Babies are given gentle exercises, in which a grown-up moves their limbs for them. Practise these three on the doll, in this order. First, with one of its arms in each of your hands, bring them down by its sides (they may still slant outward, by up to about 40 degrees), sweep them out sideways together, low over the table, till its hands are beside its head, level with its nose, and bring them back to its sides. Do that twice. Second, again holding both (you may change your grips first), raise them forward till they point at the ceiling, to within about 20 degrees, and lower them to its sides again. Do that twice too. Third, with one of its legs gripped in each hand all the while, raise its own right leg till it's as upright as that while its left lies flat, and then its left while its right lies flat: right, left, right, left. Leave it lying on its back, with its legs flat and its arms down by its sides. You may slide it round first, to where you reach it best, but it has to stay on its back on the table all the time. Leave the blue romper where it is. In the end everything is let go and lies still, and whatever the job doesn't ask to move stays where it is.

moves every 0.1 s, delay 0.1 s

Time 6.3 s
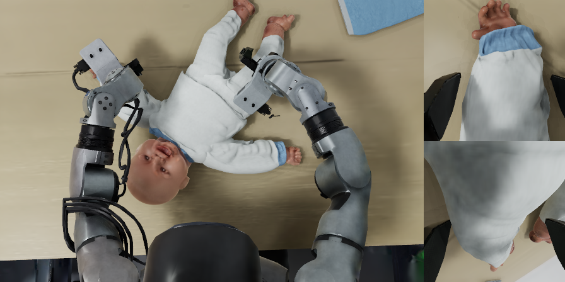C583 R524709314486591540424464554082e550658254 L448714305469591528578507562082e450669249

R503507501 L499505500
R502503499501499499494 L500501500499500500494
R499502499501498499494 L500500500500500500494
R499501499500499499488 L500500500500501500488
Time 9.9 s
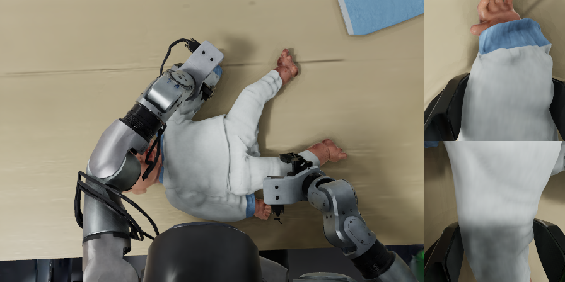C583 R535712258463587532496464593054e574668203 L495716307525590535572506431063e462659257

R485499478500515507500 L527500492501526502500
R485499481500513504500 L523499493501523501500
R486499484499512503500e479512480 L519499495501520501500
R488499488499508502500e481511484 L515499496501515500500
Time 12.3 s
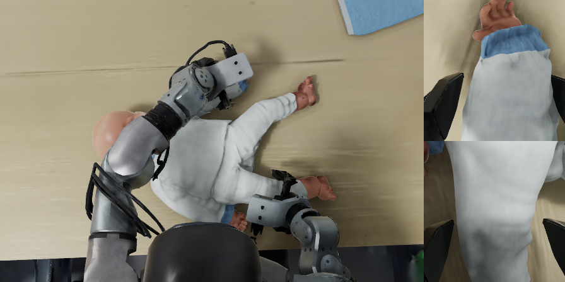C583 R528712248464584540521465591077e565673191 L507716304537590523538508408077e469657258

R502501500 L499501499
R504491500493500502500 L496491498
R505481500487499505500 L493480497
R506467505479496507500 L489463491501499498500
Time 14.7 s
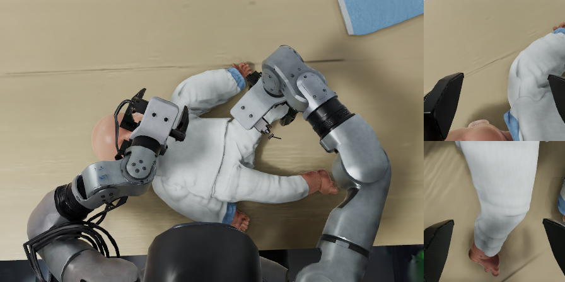C583 R528700289499599484435512575077e553646256 L478687291519554582591522464077e433671233

R499495504
R499497502
R499498501
hold
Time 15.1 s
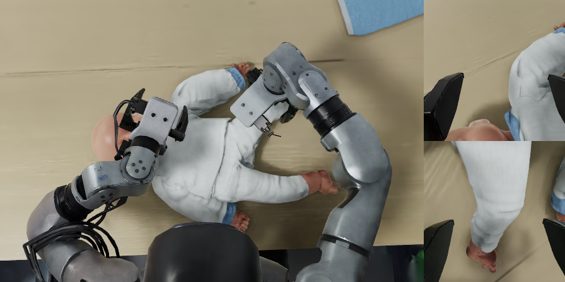C583 R527699290498599485436510576077e552646256 L478687291519555582591522464077e433671233

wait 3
R501511499500502500500
R501522498
R502533496500503499500
R502538494500503498500
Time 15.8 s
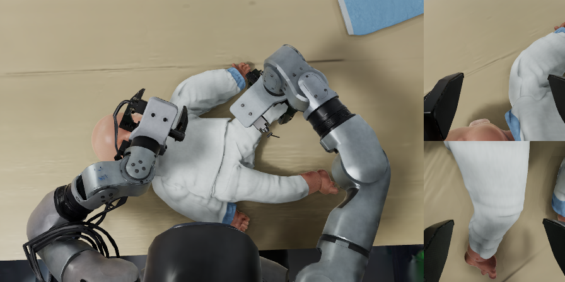C583 R527703290496599486437509578077e552647256 L478688291519555582591522464077e433671233

R502532495
R502524496e495505501
R502514498e496500502
R501508496
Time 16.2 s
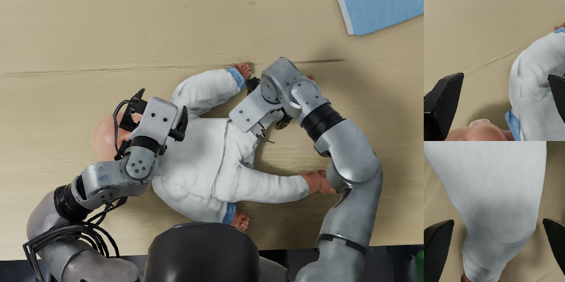C583 R527712289496599487440508579077e551651256 L478688291519555582591522464077e433671233

R500504497499499499460
R499502498499499500460
R500502498499499500460
R499502498499499500460
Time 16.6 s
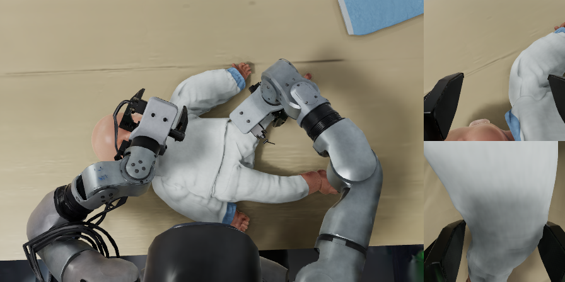C583 R528713288497599486440509579056e551651256 L478688291519555582591522464077e433671233

R499502498499499499460
R500502498499500499460
R500502498499500500460
hold
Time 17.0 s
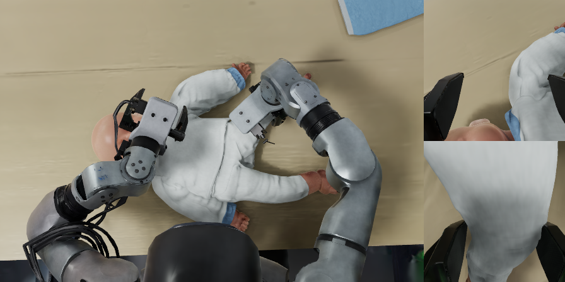C583 R528713288497599486440509579053e551651256 L478688291519555582591522464077e433671233

R501501498500503500490
R501501498499507500490
R503501497499513501490
R506501497499518502490
R507500497498522505490
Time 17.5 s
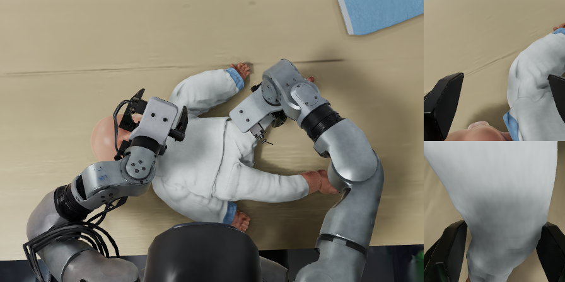C583 R528713288496599486447510584053e552651255 L478688291519555582591522464077e433671233

R509500497498525506490
R511500497498526507490
R513500497498526508490
R513500498498526509490
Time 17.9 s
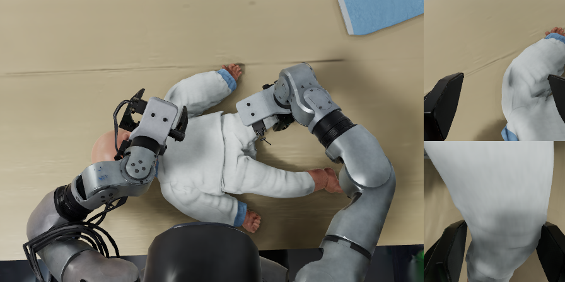C583 R531713286484598485470510595053e557652253 L478688291519555582591522464077e433671233

R513499498499526510490
R512499498500526510490
R511499497500525511490
R510499499502526511490
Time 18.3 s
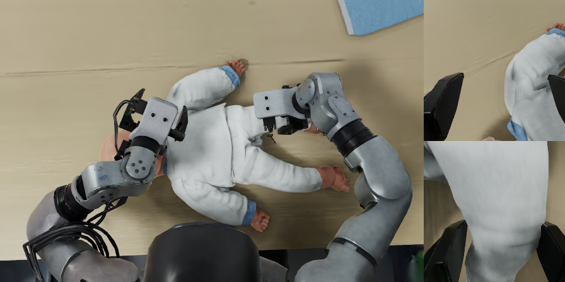C583 R534713284469594489497510599053e563652249 L478688291519555582591522464077e433671233

R510498500503526510490
R509498499503526509490
R509498498503525509490
R508498498504526508490
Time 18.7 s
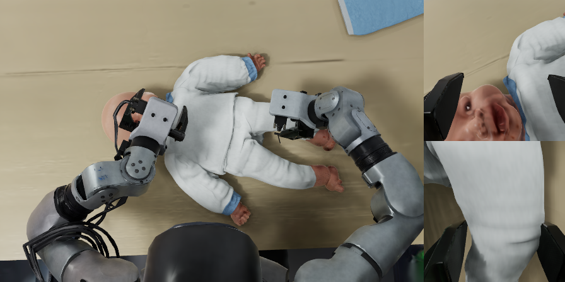C583 R537713283455589502524510597053e570653242 L478688291519555582591522464077e433671233

R508498498504526507490
R506498498503527504490
R506498497503527502490
R505499495502528500490
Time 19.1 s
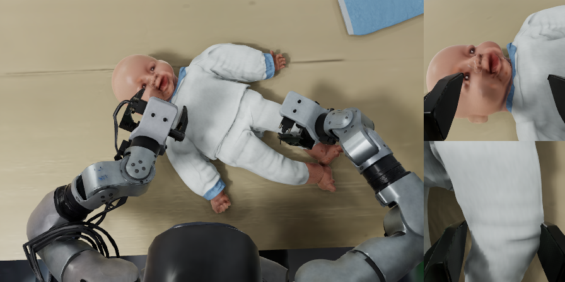C583 R538713282450585519551511586053e575654235 L478688291519555582591522464077e433671233

R506499494501528499490
R505499493500527498490
R505499491500527498490
R504499489500527498490
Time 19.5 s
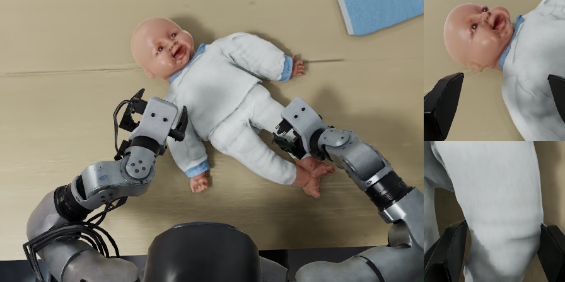C583 R537713279457584534575512566053e577656229 L478688291519555582591522464077e433671233

R502499487499527498490
R501499485499527497490
R501499483499527497490
R501499480500526497490
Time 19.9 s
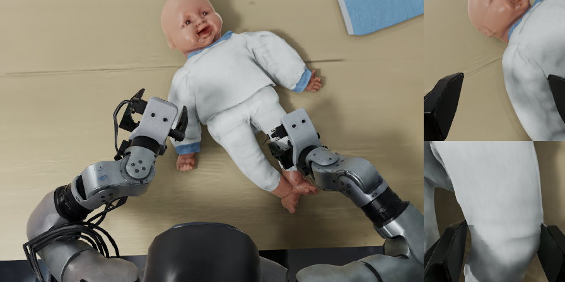C583 R535713274470584545591512539053e577661224 L478688291519555582591522464077e433671233

R501500478500525498490
R501500479500521498490
R501500480499518498490e491517478
R502500484499513498490e492513483
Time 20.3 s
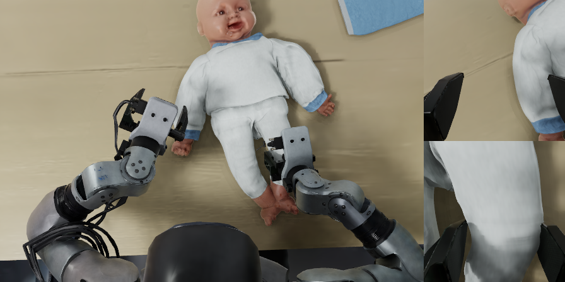C583 R534713268484584552599512511053e575667217 L478688291519555582591522464077e433671233

R503500488499509498490
R505500493500504497490
R504501495
R503501496
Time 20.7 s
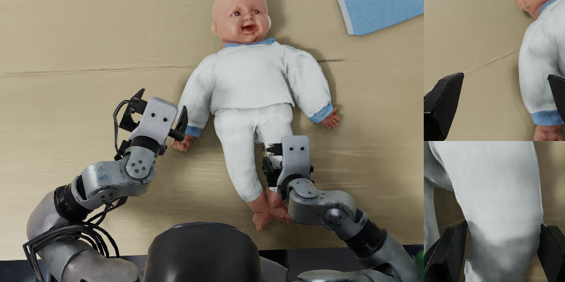C583 R534713265489585552599511502053e573670213 L478688291519555582591522464077e433671233

R503501497
R503500497
R503500497
R502501497
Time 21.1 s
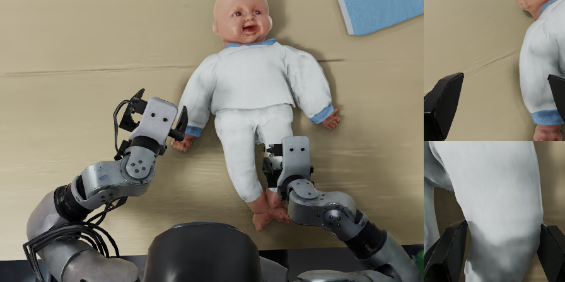C583 R534713264490584553599511501053e573670213 L478688291519555582591522464077e433671233

R502501499
R502500499
hold
hold
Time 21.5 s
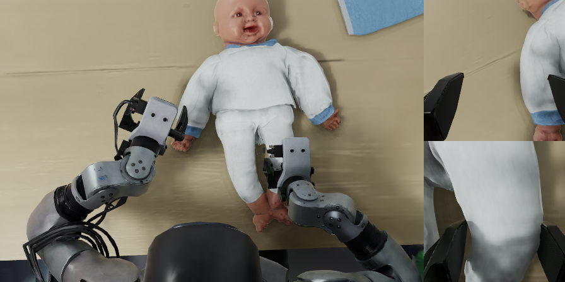C583 R534713264491584553599510501053e573670213 L478688291519555582591522464077e433671233

hold
hold
R500500500500500500517
R500500500500500500517
R500500500500500500513
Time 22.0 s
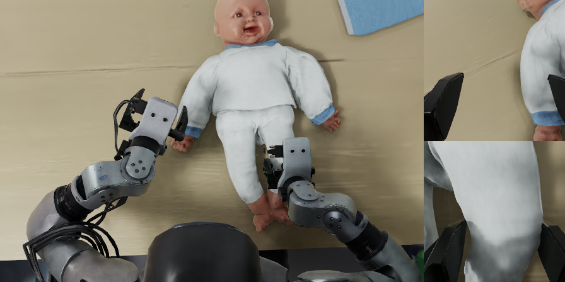C583 R535713264491585553600509501061e574670212 L478688291519555582591522464077e433671233

R498500501
hold
hold
hold
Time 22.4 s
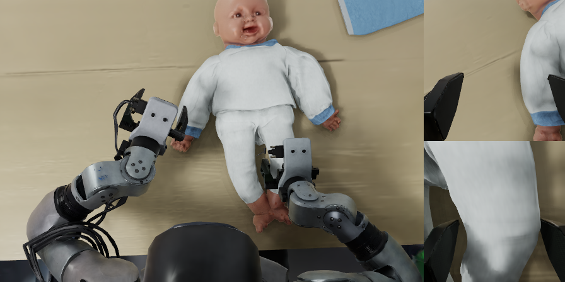C583 R535713264492585552600509501068e574670212 L478688291519555582591522464077e433671233

R500488500502500501500 L501500496499500500494
R501477499503500501500 L501501493499499500494
R506462502506496499500 L503507483494498499500
R511455507507494498500 L506513475491496499500
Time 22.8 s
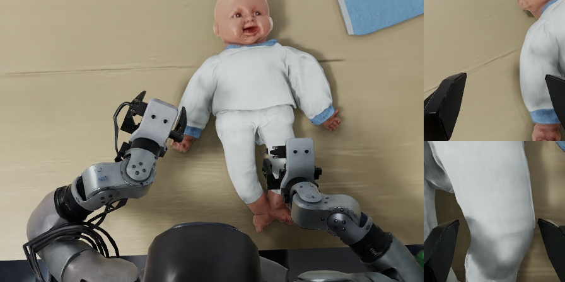C583 R536709264492583555600509502068e575667213 L478688289518555581591522465071e433671233

R523464518505488495500 L512522469485494497500
R530476529503483494500 L516530466481493497500
R537495537501481492500 L516532472482494498500
R541507539500482491500 L514533477485495499500
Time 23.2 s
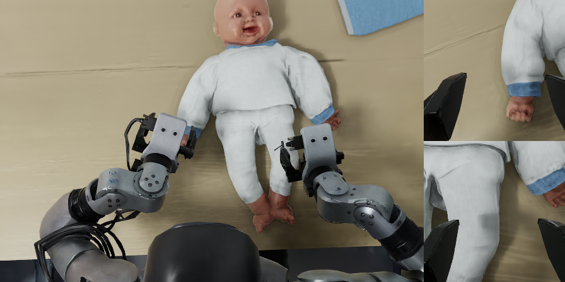C583 R543697271487580558598502519068e581655216 L482695280514567573594513469071e437676232

R541516535499485490500 L511528486491497500500
R540521529498487489500 L508523493496498500500
R530518520498491492500 L505514498
R522513514499494494500 L504509499e500500501
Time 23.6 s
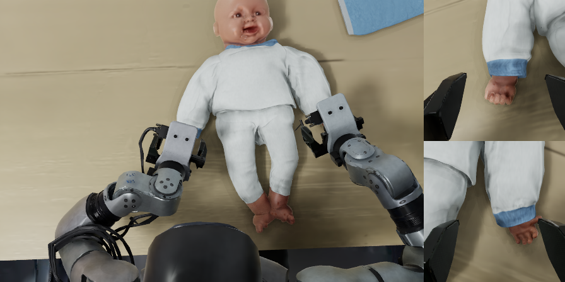C583 R554702283483582555592494538068e580653222 L486704275512574566596509472071e441680230

R512506508500498497500 L503505499e499498503
R507500506 L503503499
R503498504 L503501499
R502496504 L502500499
